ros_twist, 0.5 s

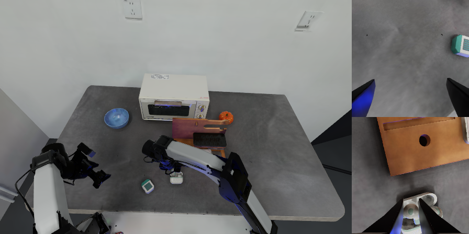R 257 38 51, 17 -22 -96, -20 -96 19, 15. L 199 325 136, 36 -40 -84, -57 -81 14, 77. Camera -70 46 812, 64 -1 -77, 2 -100 3

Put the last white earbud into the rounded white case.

right_twist: {linear: {x: -0.034, y: -0.001, z: -0.020}, angular: {x: 0.00, y: 0.00, z: 0.00}}
right_gripper: {position: 0.009}
left_twist: {linear: {x: 0.000, y: 0.000, z: 0.000}, angular: {x: 0.00, y: 0.00, z: 0.00}}
left_gripper: {position: 0.078}
